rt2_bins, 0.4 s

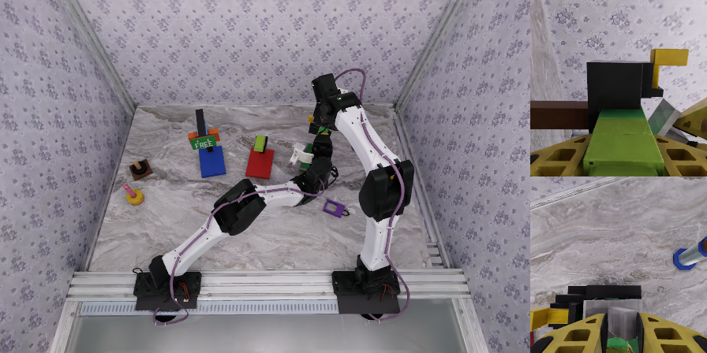R 483 -215 207, 55 -20 -81, -34 -94 0, 17. L 457 -195 153, 99 -14 4, -4 3 100, 31. Camera -169 -1 957, 50 0 -86, 0 -100 -1

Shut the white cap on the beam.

0 130 133 122 128 128 128 209 128 128 128 128 128 128 200
